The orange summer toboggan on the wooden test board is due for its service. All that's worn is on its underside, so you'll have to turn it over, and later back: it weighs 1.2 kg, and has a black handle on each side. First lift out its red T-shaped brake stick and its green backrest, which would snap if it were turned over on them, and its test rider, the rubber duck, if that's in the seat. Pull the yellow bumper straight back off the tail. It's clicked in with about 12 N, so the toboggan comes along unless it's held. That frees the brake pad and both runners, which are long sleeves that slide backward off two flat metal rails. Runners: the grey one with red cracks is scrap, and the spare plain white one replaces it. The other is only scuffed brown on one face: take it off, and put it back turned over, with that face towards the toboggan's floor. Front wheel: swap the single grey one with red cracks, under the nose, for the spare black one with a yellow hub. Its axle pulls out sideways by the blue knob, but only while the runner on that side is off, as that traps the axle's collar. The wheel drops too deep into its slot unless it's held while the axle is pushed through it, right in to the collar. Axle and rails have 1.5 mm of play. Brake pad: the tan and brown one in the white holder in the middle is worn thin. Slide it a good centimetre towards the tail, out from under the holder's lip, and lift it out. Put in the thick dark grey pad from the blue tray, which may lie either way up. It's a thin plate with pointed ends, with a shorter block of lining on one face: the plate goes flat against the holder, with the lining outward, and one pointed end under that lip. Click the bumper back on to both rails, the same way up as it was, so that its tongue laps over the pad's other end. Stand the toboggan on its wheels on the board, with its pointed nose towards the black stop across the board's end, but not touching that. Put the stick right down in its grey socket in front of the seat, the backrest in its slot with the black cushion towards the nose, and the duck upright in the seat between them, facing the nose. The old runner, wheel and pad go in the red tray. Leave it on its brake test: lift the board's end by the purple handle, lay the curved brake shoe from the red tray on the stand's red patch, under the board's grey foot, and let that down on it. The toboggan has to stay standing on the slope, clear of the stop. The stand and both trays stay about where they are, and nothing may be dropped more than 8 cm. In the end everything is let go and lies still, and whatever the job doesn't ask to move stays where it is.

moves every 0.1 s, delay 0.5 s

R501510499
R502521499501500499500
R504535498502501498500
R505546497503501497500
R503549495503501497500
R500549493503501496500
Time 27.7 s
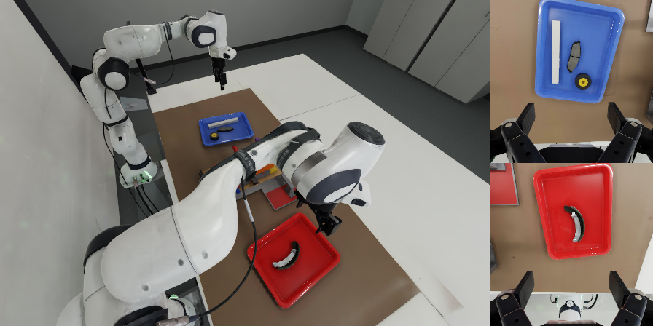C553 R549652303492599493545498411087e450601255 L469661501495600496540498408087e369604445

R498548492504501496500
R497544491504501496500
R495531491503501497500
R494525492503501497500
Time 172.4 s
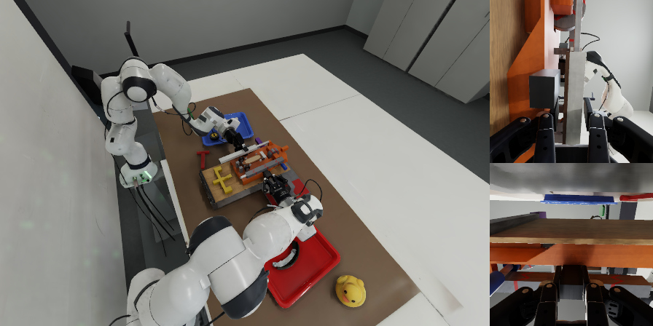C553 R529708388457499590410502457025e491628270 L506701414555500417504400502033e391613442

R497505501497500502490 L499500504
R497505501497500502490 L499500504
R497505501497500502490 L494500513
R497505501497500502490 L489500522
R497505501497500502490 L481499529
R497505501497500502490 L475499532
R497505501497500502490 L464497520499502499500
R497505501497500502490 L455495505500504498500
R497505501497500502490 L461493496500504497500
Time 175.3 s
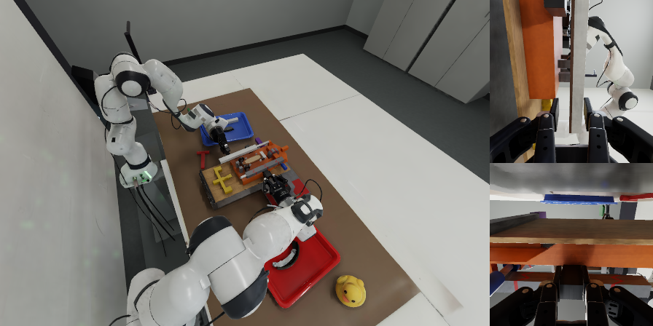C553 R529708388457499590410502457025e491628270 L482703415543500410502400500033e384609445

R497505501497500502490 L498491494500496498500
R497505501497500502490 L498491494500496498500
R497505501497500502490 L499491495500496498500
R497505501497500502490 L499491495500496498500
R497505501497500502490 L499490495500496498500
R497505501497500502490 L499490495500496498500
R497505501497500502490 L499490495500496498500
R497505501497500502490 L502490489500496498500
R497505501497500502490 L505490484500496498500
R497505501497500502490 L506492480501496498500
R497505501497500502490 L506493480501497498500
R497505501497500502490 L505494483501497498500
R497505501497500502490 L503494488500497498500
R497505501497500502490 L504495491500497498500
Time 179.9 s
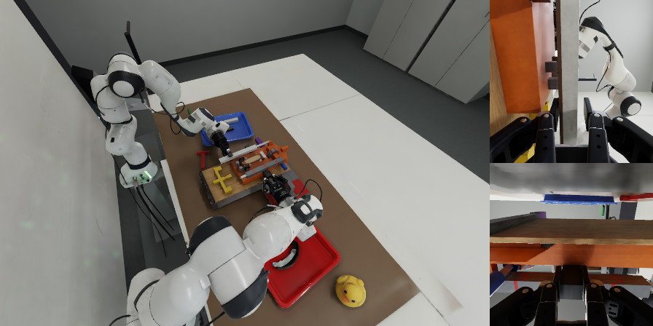C553 R529708388457499590410502457025e491628270 L486700405546500411500400500033e382608442

R497505501497500502490
R497505501497500502490
R497505501497500502490 L501502500
R497505501497500502490 L501502500
R497505501497500502490 L501502500500500500467
R497505501497500502490 L501502500500500500467
R497505501497500502490 L501502500500500500469
R497505501498500502490 L501501500500501500479
R497505501498500502490 L501501500500501500479
R497505501498500502490 L501501500500501500479
R498505501498500502490
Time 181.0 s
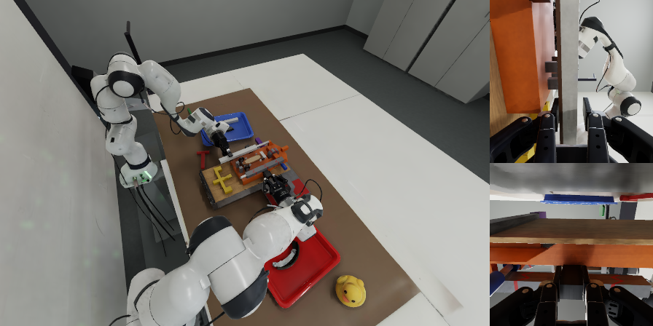C553 R529708388457499590410502457025e491628270 L486700405546500411500400500026e382608442

R498505501498500502490
R497505501498500502490
R497505501498500502490
R497505501498500502490
R498505501498500502490
R498505501498500502490
R497505501498500502490
R497505501498500502490
R497505501498500502490
R498505501498500502490
R498505501498500502490
R497505501498500502490 L498500499
R497505501498500502490 L498500499
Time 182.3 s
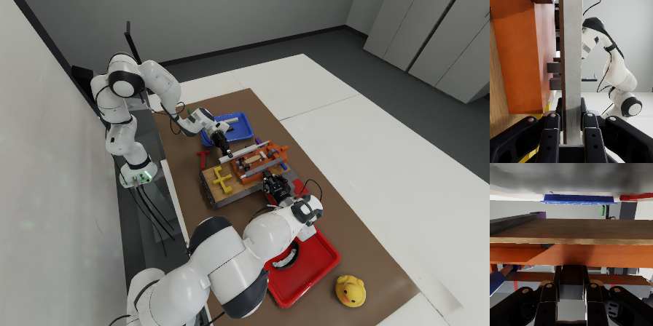C553 R529708388457499590410502457025e491628270 L486701405546500411500400500021e382608442

R497505501498500502490 L498500499
R497505501498500502490 L498500499
R497505501498500502490 L498500499
R498505501498500502490 L502500501
R498505501498500502490 L507500503
R497505501498500502490 L512500505
R497505501498500502490 L517500507
R497505501498500502490 L521500509
R497505501498500502490 L524500511
R497505501498500502490 L525500512
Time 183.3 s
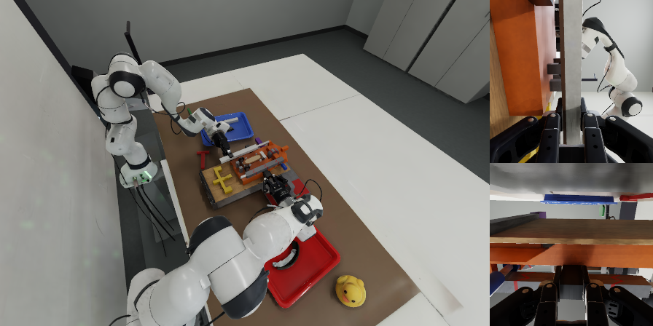C553 R529708388457499590410502457025e491628270 L486701405546500411500400499021e383608442

R497505501498500502490 L526500512
R497505501498500502490 L526500512
R497505501498500502490 L525500512
R497505501498500502490 L520500509
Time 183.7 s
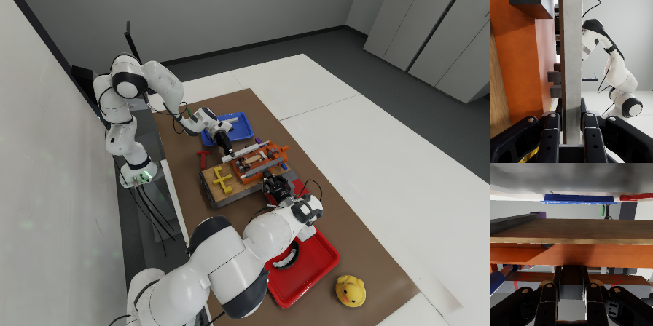C553 R529708388457499590410502457025e491628270 L490701407545500411499400499021e385610442

R497505501497500502490 L518500508
R497505501497500502490 L517500508
R497505501497500502490 L516500507
R497505501497500502490 L514500506
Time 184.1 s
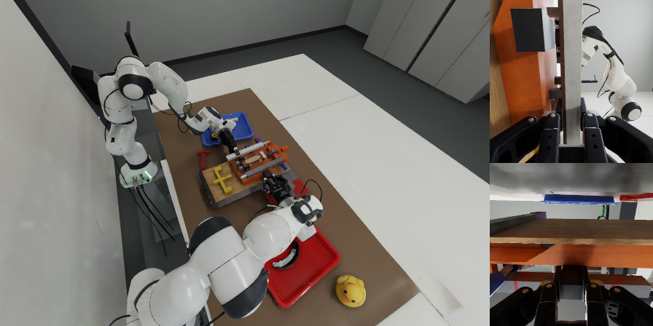C553 R529708388457499590410502457025e491628270 L496701410545500411499400499021e389612443

R497505501497500502490 L514500506
R497505501498500502490 L514500506
R497505501497500502490 L515500507
R497505501497500502490 L514500506
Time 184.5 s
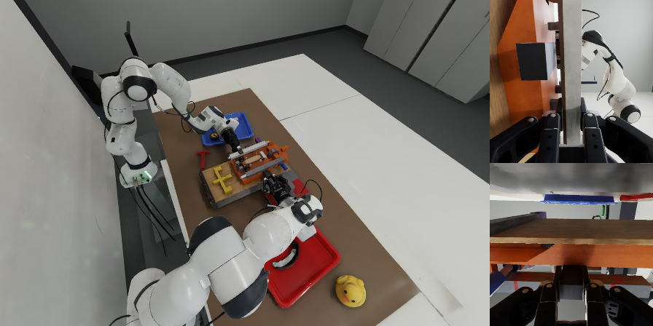C553 R529708388457499590410502457025e491628270 L499701412545500411499400499021e391613444

R497505501497500502490 L512500505
R497505501497500502490 L509500504
R497505501497500502490 L508500503
R497505501497500502490 L507500502
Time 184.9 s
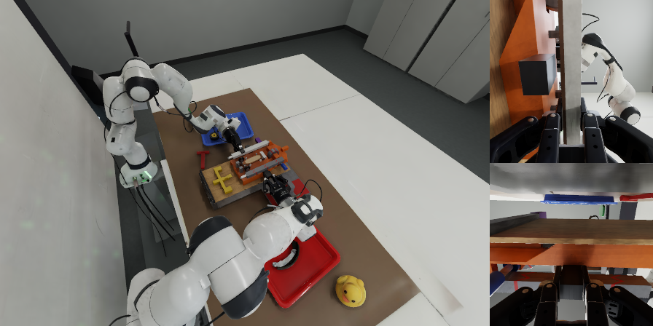C553 R529708388457499590410502457025e491628270 L501701413545500411499400499021e393614444

R497505501497500502490 L506500502
R497505501497500502490 L506500502
R497505501497500502490 L506500502
R497505501497500502490 L506500502
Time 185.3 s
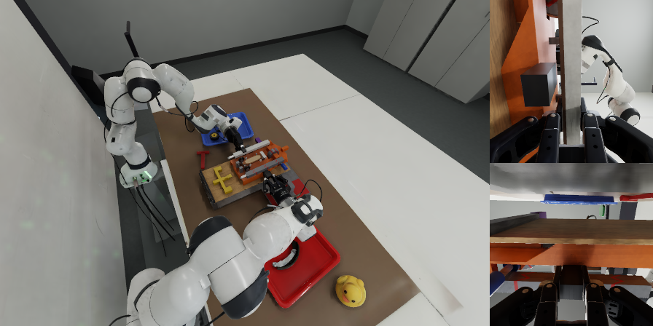C553 R529708388457499590410502457025e491628270 L503701414545500411499400499021e394615444

R497505501497500502490 L506500502
R497505501497500502490 L506500502
R497505501497500502490 L505500502
R497505501497500502490 L505500502
R497505501497500502490 L505500502
R497505501497500502490 L505500502
R497505501497500502525 L505500502500498501514
R497505501497500502525 L505500502500498501512
R497505501497500502525 L505500502500498501512
R496502501498500502517 L505500502500498501505
R496495501500499502506 L503500501
R497490501
R498488501
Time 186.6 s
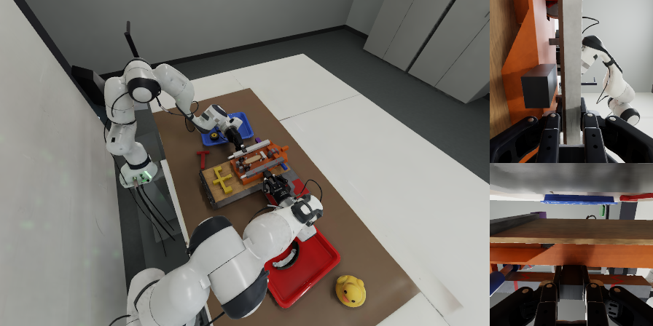C553 R530709388458500591409502458033e491629270 L503701414545500411499400499028e394616444

R499488501
R498488501
R499488501
R499488501
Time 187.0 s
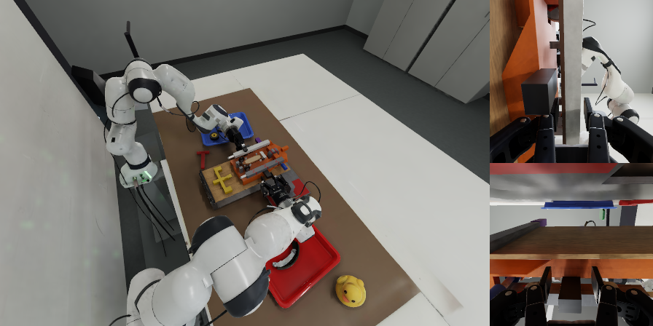C553 R529713388458501591409500458050e492630270 L505701414545501411500400499033e395616444

R499488501
R504488491 L494498510
R510488480 L488499519
R515486471 L483499529
R518483464 L479500535
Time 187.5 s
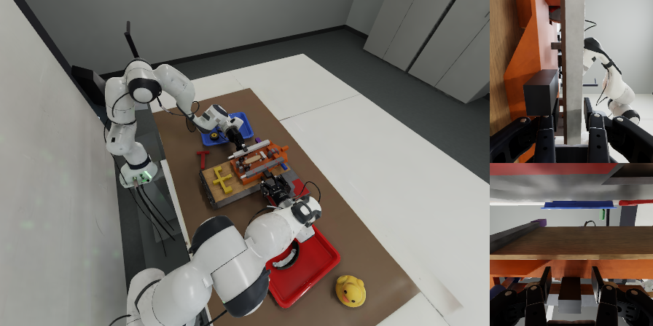C553 R529713388458501591409500458050e492630270 L505701414545501411500400499033e395616444

R514479469498499494493 L479500529496502506517
R508477478496498487493 L481500521493503512517
R502476485493498480493 L485501513490503518515
R499474491491498475500 L487503508488504521500
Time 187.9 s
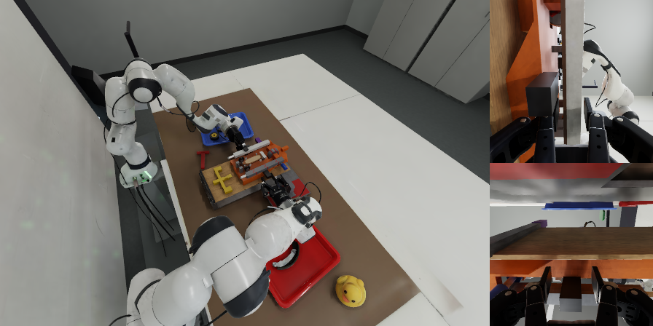C553 R530713387458501591409500458050e492630270 L505701416547501412500400499033e395616445

R495473494490497473500 L488504507488504522500
R492474495490496472500 L489505508488504522500
R490475495490495472500 L490506510488504522500
R491477494490494472500 L491506511487504523500
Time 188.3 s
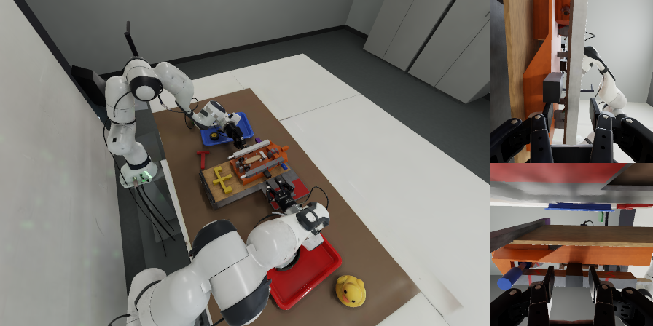C553 R536711379457506590410506457043e490627267 L503701426549500413510401505050e394616448

R492479494490493473500 L493507512487504523500
R493480495491492474500 L494507512487505523500
R494482497491491474500 L495507512487505523500
R495482499491491475500 L495507512488505522500
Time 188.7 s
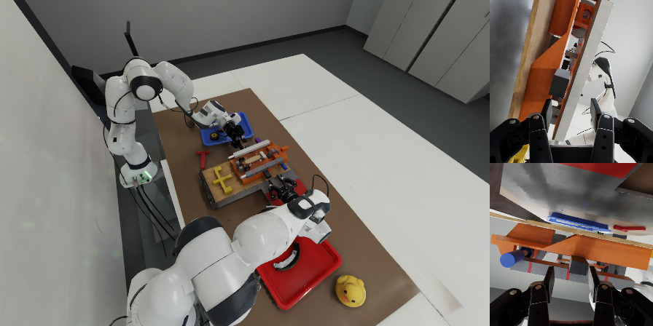C553 R537706379458524588415522453043e484621267 L502701427549500413529406516050e394616448

R497482502490490475500 L496508512488505522500
R499481504490489475500 L495508512488505523500
R500481507490488476500 L495507512487505523500
R501482509490488477500 L495507512487505523500
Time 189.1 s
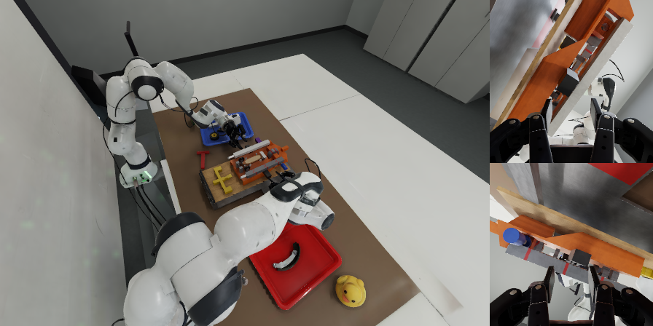C553 R536701379461545580429540442043e475614267 L502703430550500413553421530050e395617450

R502483510490488479500 L495507512487505523500
R503484511489488480500 L495508512488505523500
R503483512489487481500 L495507510488505523500
R504483513488487481500 L495507509488505523500
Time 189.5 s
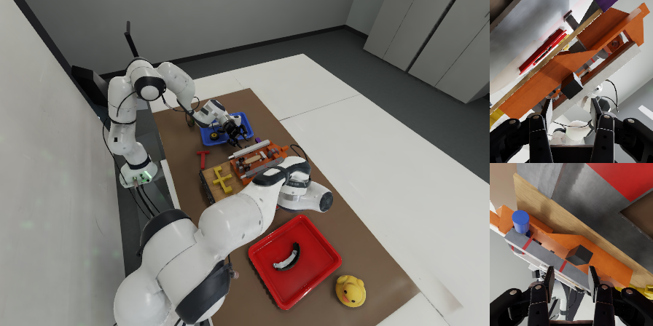C553 R535699380465561571445548431043e470612268 L503704433550500413568437538050e396618451

R505484514488486482500 L496506508487505523500
R505486515488485483500 L496506507487505523500
R505488515487484485500 L497506504489505519500
R505489515486484486500 L499507502491505516500
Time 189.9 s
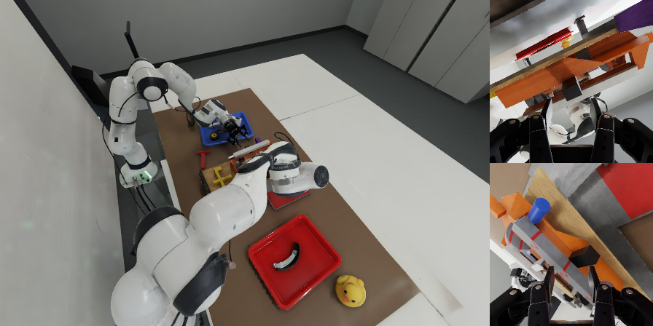C553 R535696384472577557471549418043e467611271 L503705436549500413581464546050e397619452

R506489515486484487500 L502506494495505510500
R507488516485484488500 L504505487497505506500
R507488515485484489500 L503504488499505503500
R507488515484484489500 L502504491500504502500
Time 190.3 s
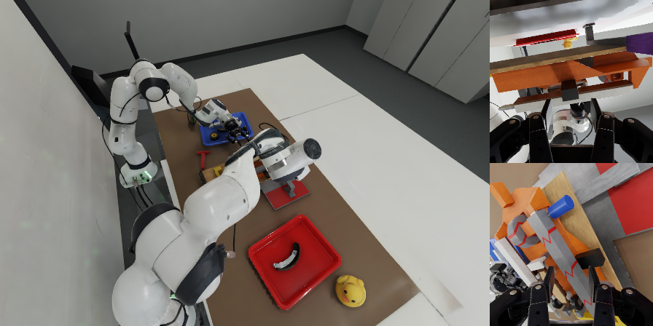C553 R536692387480587544492544410043e467612274 L504706437549500413586487549050e398620453

R508489515484483489500 L501505497500503501500
R508491514484482490500 L500505500
R508495514486483491500 L500505501
R508499513487485493500 L500504501
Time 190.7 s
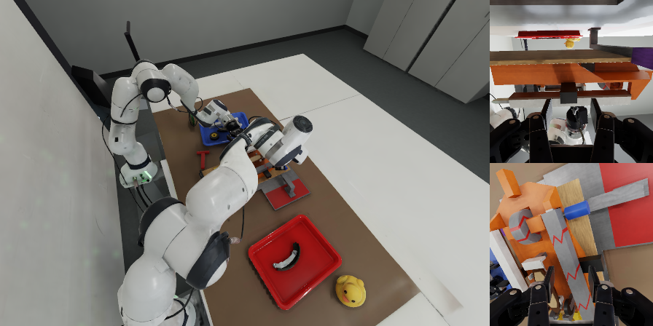C553 R536690391487595528516530406043e468616280 L505706435548499412588499548050e399621453

R508503509492491496500 L500504501
R508504506495495498500 L499503501
R507504502498498499500 L498503500
R506502497 L497502500
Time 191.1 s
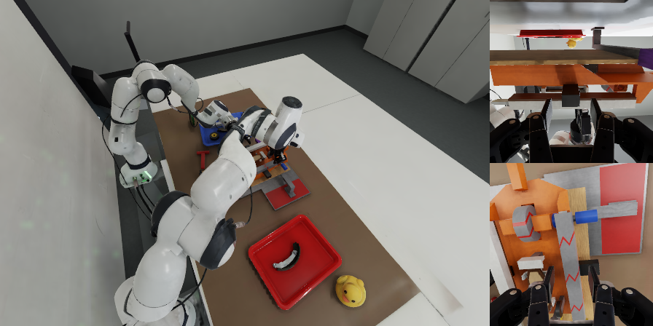C553 R537688394495599510535511407043e471623289 L505706434547499412588499547050e400622453

R504501496 L496500499
R503500496 L496499499
R502498497 L496499499
R502498497 L495499499
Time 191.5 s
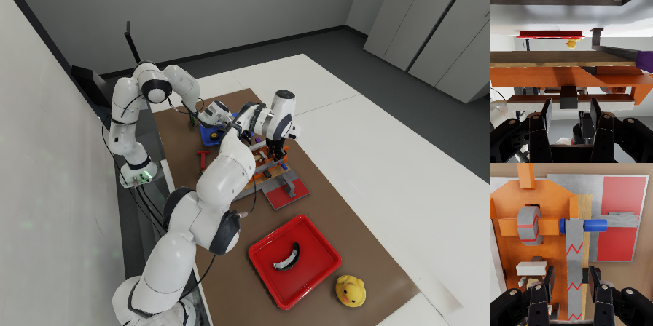C553 R538692398499600501545501411043e473632297 L506707434547500412588500547050e401623453

R502497497 L495499499
R502496497 L495499499
R502496497 L495499499
R502496497 L495499499
